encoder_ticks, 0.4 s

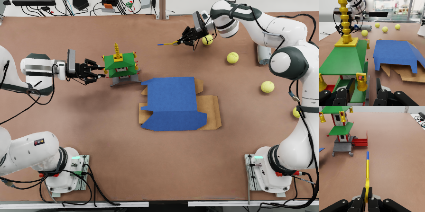R joints 4 58 24 -72 48 127 -112, 678 -88 109, -11 84 -54, 99 13 0, 7. L joints 19 7 -18 -147 -84 114 151, 437 326 174, 13 -92 -36, -99 -13 -1, 42. Camera -81 21 1039, 35 1 -94, 0 -100 -1
2093,2713,2325,1234,2588,3493,773,7,2269,2125,1847,380,1098,3340,3768,42

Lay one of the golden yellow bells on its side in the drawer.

2089,2713,2307,1256,2563,3458,790,0,2271,2160,1841,397,1081,3340,3785,42
